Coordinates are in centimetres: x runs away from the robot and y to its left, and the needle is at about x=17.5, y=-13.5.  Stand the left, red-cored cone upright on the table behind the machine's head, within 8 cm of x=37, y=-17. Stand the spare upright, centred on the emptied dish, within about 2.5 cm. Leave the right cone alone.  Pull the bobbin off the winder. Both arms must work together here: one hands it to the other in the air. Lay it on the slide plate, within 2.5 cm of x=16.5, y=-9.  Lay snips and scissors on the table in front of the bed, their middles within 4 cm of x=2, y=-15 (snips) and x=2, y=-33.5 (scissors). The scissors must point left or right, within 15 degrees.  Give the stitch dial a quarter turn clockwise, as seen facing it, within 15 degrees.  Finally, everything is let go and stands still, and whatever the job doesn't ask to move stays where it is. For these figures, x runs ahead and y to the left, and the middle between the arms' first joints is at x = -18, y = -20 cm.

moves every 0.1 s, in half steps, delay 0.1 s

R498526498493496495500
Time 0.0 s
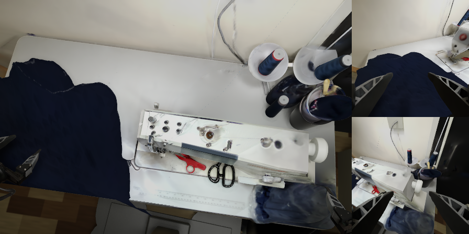C574 R596672259480559578597501525083e569673156 L395703289538557572588502452083e413681176

R497552496488492487500
R493586491479486481489
R490610489473482477489e511448462
R484620488475482475487e511446464
R480624483474482473492
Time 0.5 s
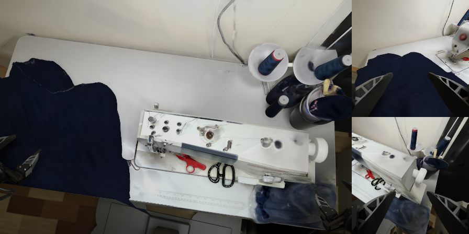C574 R596691258484573566593488535071e568667151 L395703289538557572588502452083e413681176

R460614487494484467489
R444602491511486460492
R426568490530492468493
R421536494547494472500
R424524492551500473500
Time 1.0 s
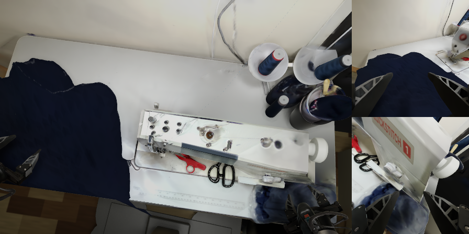C574 R587714257504567574579452540056e549662141 L395703289538557572588502452083e413681176

R424522492549500475500
R428522491547500478495
R430522493547500478495
R447520493536500483500
R461516497527500490500
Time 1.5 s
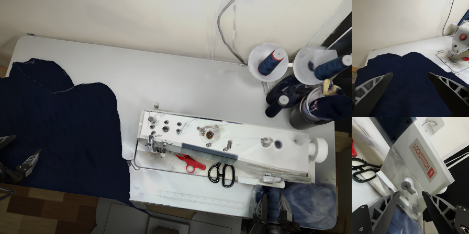C574 R570717256515524596561421510051e520658141 L395703289538557572588502452083e413681176

R482508500515500494500
R494508501e508502499
Re511496494
hold
hold
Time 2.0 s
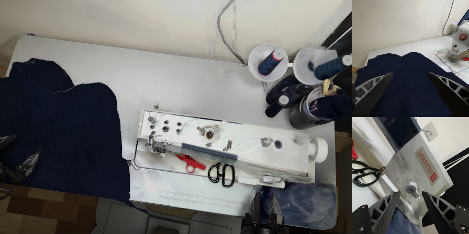C574 R566718256516514598558418503051e518661143 L395703289538557572588502452083e413681176

hold
R506504515504508499500
R510506533508514499500
R508504545510512501500e511536519
R508502545508510501500e522534515
R503500538
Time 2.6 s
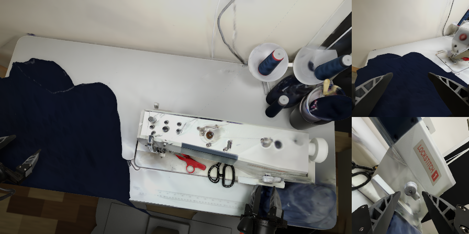C574 R568720262524510596557418494051e518666146 L395703289538557572588502452083e413681176

R502498534
R503500520502498500460
R499498508502498500460e512504498
R500500502500500498463
R498502500500500498466
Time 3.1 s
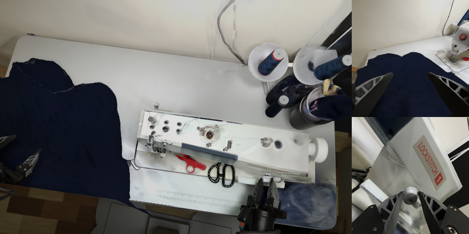C574 R569719267525508597557418492034e520670148 L395703289538557572588502452083e413681176

R498502500500500500466
R498502502500500500466
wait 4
R498500500502500512490
R500500500503500526490
R500498500504498542490
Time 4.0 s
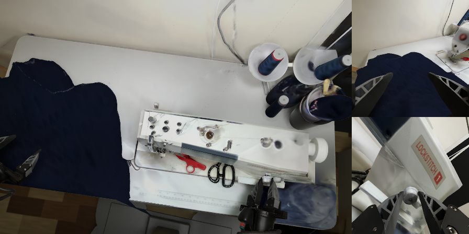C574 R569719267525508596562422490034e521670147 L395703289538557572588502452083e413681176

R500498500505498552490
R500498502508498561490
R500498502509498571490
R500498500510498575490
R502498500510498577490
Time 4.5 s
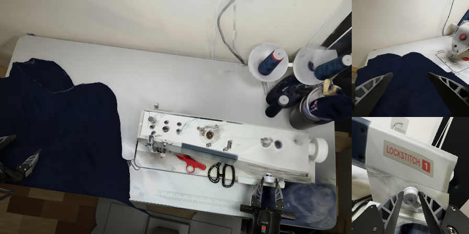C574 R570719267518513597595473486034e527668144 L395703289538557572588502452083e413681176

R502498500510498575490
R502498500510498573490
R500498500509498565490
R500498500508498557490
R500498500505498540490
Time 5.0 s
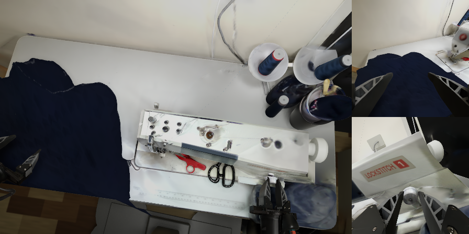C574 R571718266509513599590542486034e536667143 L395703289538557572588502452083e413681176

R498498500503498524490
R498498500504498514518
R498498500503498506518e494506503
R498498502500498502515
R504500501
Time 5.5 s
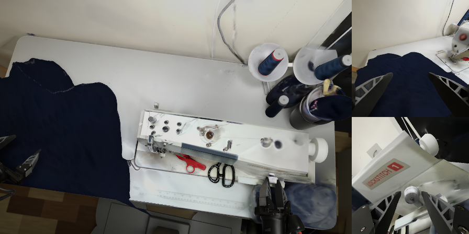C574 R570718266505512599581558489050e538668143 L395703289538557572588502452083e413681176

R504500501
hold
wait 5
R497498476
R491494451
R458502455495486491500
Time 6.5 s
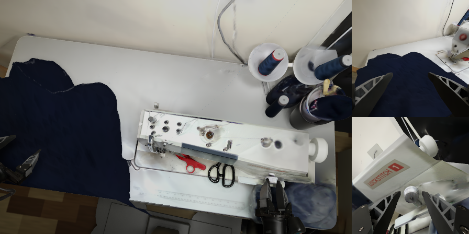C574 R570718264505511599581557489051e538666142 L395703289538557572588502452083e413681176

R426508473491472479500
R399512497490460473500
R386516511488452469500
R395518516488450469495
R405522517488452469495e542516513
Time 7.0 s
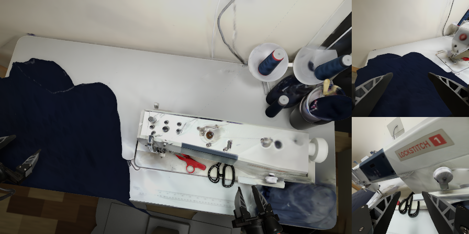C574 R549722260477523595592536513050e542661140 L395703289538557572588502452083e413681176

R418528521488452469490e547528522
R426528524490452469492
R430530523490450467488
R432532523488450467491
R434530523490450469487
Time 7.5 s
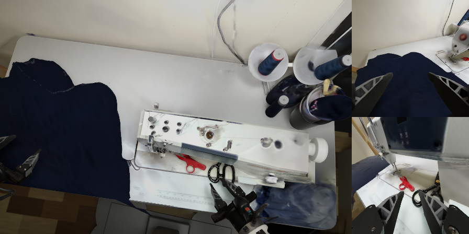C574 R529732265450547573585512551034e558668147 L395703289538557572588502452083e413681176

R434528523490452471491
R448522517493462479492
R459514513496472484500
R476510505497486492500
R488498502
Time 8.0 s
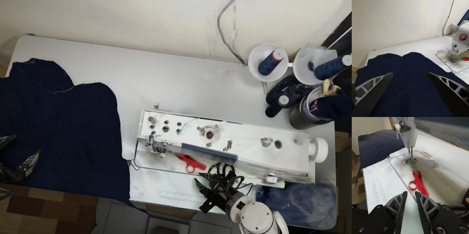C574 R518739269442564550565500576020e572677163 L395703289538557572588502452083e413681176

R494500497
R496500497
R496500497
R496500497
R496500499
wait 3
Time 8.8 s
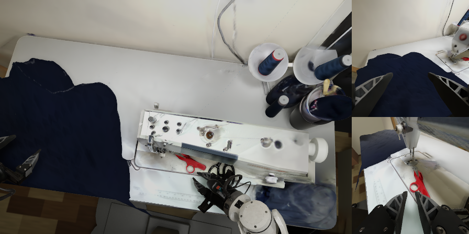C574 R517739269441564549564500577020e572678164 L395703289538557572588502452083e413681176

R489512510
R476524519500498500500
R475526522
R479524523
R482520518
R484518516
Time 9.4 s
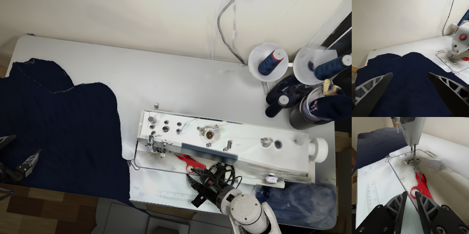C574 R512744273440564548563500577020e569682168 L395703289538557572588502452083e413681176

R491510509500500500479
R499504504500500498480
R502502500500500498493
R502502500500500500494
R502502500500500500494
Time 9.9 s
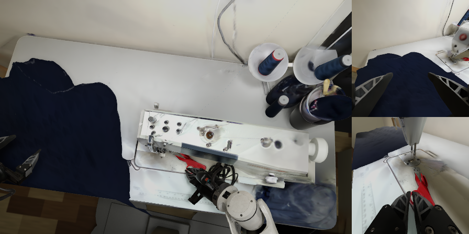C574 R510745275440564548563500578006e568684170 L395703289538557572588502452083e413681176

R502502500500500500494
R502490498
R501478494
R499466492
R499462490
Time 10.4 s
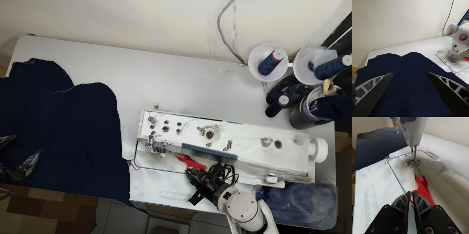C574 R510743274440564548563500578006e569683169 L395703289538557572588502452083e413681176

R500462488
R502464486
R501478492
R500490498
hold
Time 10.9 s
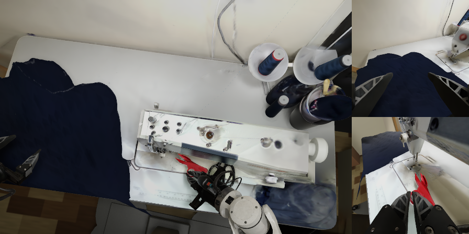C574 R510736271440564548563500578006e571679165 L395703289538557572588502452083e412681176

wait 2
R518488482 L519506491497520508500
R535480461 L538514483496538519500
R558470434 L559524472492560529493
R574462416 L578530461489578538493e401422501
R585464408 L584530461489584540492e389408515
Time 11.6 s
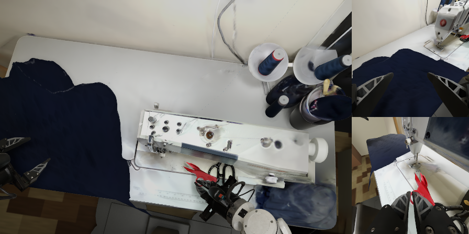C574 R519730261440563549563500578006e573669157 L405706284550568554564513424079e402675178

R589464408 L585534456487586540495
R603474424 L583530457489586540493
R615482440 L583528459491586540494e407416591
R630494461e471488480 L587528458491586540492e408400625
R636502474e481520496 L589530454489586540495
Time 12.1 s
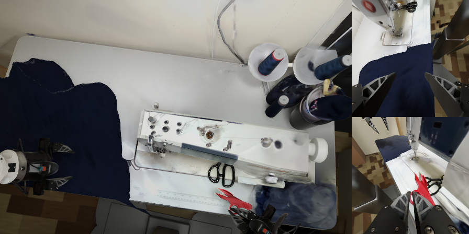C574 R543723242439563547562501579006e573647143 L426714274543590507485515402067e378652196

R636502490 L602528464499578534494
R632502489 L616526475508572529495
R606500490 L620522476513560520495
R580500493e512520517 L629526481520556515500e634396738
R540500499e501518508 L642524479522552511500e659460699
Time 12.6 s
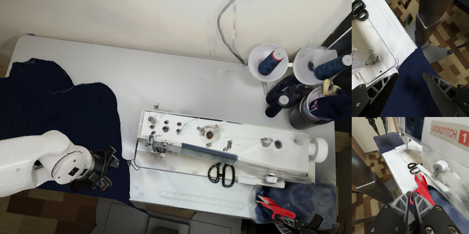C574 R573723237440564548562501578006e575649145 L454720269516598494429508430058e379620249

R515500506 L635520480519544506500
L628518493521542503494
L628518495521540505494
L629518497521538505495e682500553
L629518499523538505500e683490524
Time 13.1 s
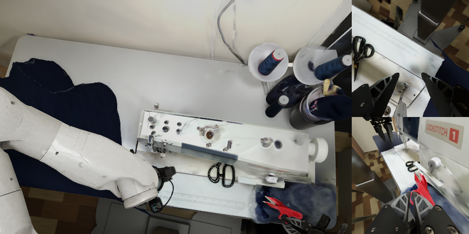C574 R576723237440564548563500578006e575651146 L489726266510599508406512467052e422617283

L628514507525538505500
L630514503523538505500
L628516503523538505495
L627516501523538503495e637494450
L601512503516528502500e603494452
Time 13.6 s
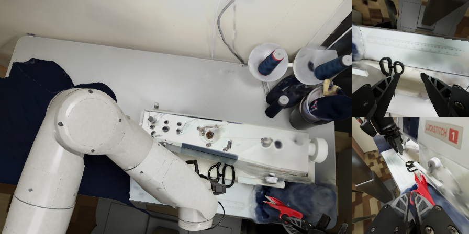C574 R577723238440564548563500578006e575651146 L523730265511596525401510506048e463617282

L574506510514520502500
L536504511508510503500
L509500505
L499500504
hold
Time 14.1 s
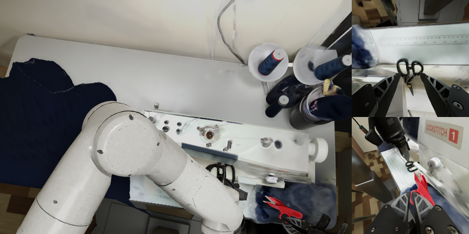C574 R577723238440564548563500578006e575651146 L536731266513594531402508519046e478617275

hold
L501516510
L504532518
L507542521
L509546523
L509538519
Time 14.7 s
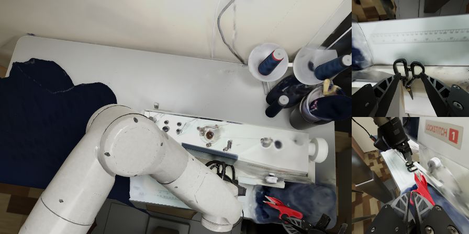C574 R577723238440564548563500578006e575651146 L536738269513594531402507519046e479620275

L508530513
L505524509
L505522507
L504512503500500498460
L502504500500500498460
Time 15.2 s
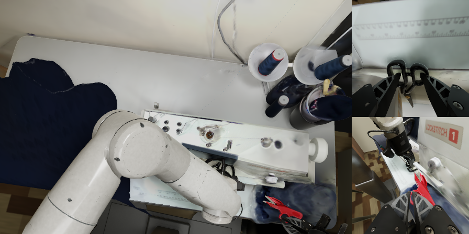C574 R577723238440564548563500578006e575651146 L538745272513594531402507519039e480626274

L500500500500500500469
L500502500500502500473
L500502500500500500473
L500500500500500500473
L494490497
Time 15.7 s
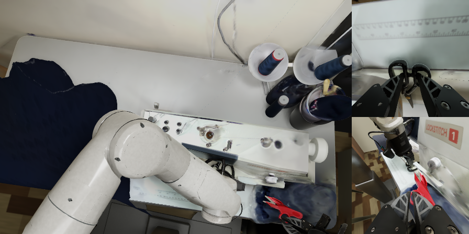C574 R577723238440564548563500578006e575651146 L538745272514594531402508519028e480626274

L489480493
L486472488
L482470484
L475470481
L475470479
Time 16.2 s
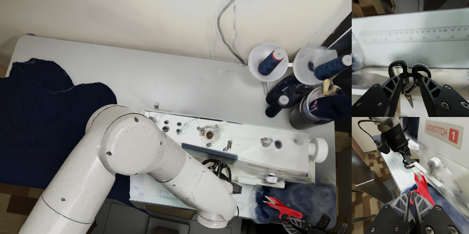C574 R577723238440564548563500578006e575651146 L534740270513594531402508519028e478622275

L486482486
L497492494
L502496500
L504496499
L504496499
L502496500
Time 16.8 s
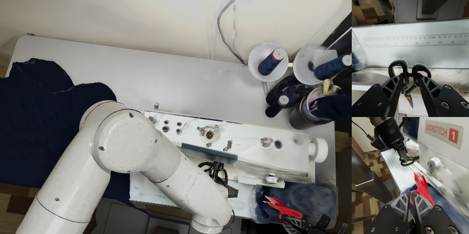C574 R577723238440564548563500578006e575651146 L531737268513594531402508519028e476619276

L502498502
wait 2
L475498495500510500490
L448498489502522502490
L404500478503536506490
L385498469501544506490
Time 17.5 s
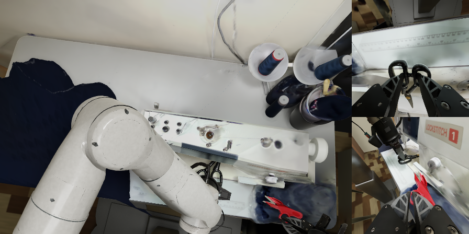C574 R577723238440564548563500578006e575651146 L524736266517594531405507531028e473615277

L369498467501546510490
L370496465501548508490
L383498467501552508490e474470501
L395500470503558508490e482478500
L449504481501560506490
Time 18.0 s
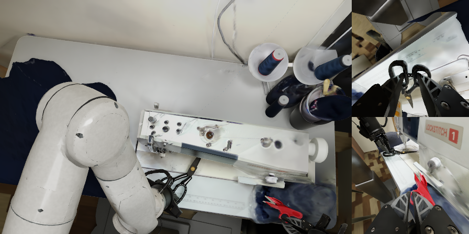C574 R577723238440564548563500578006e575651146 L495735259526594523430502571028e467605277

L499508490501562506490
L545510506502564502490e509490491
L562512510502564502490e494500503
L576510512502562498490
L576512508500564498490
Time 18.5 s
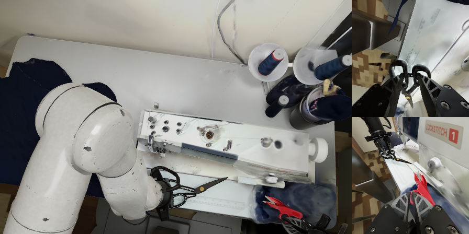C574 R577723238440564548563500578006e575651146 L500738256532595505484500599028e469602275

L562516512502552498490e503520508
L548522514504540499490e487532522
L527526503500520500490
L514528502
L500520500498500500514e477530523
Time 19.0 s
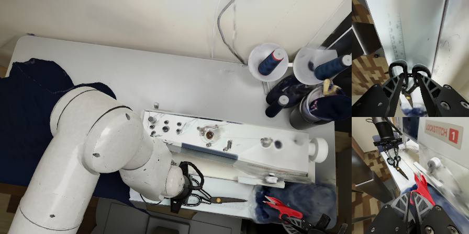C574 R577723238440564548563500578006e575651146 L513743258532595494520499598028e471606276

L498508500500500500513e465522525
L500502500500498500510
L499502496
hold
hold
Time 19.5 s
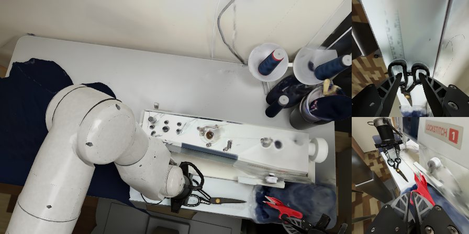C574 R577723238440564548563500578006e575651146 L513745258532594494520500598039e467609279

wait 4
R474504505 L492478501
R451510511500498498495 L484454500
R414514517500494500495 L465438493498488502500
R390516523 L447436483497476504500e432446503
R376516526500494502495e473526497 L433456495495450511500e419470511
R375516529500492502495e478532503 L427474510492424515500
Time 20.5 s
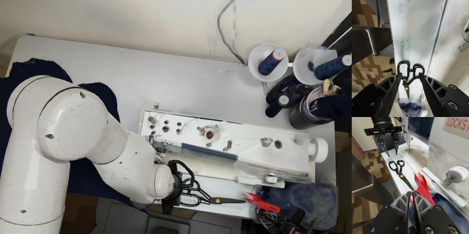C574 R559727242441565547562500579006e571653144 L503733258530596498503501600039e457600278

R375514531503494504495 L425482514492418515500
R374516527503494504495 L428482518494420515500
R374516525500494502495 L427480516492420515500
R372514523500492502495 L428480520492418513500e415502499
R372512521503492504495 L430480519487418510500e400506493
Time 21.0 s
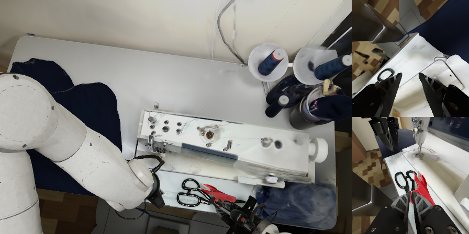C574 R528733248439566544558500582006e567662147 L483728264512599507431503572039e437597280

R371514519501492504495 L434480517483418506500
R371514519501492504495 L432478521480414503500
R373514519503492504495 L432476521478412499500
R379516516500492502495 L433474525478410499500
R383514515500492502495 L433474525477410497500e375522428
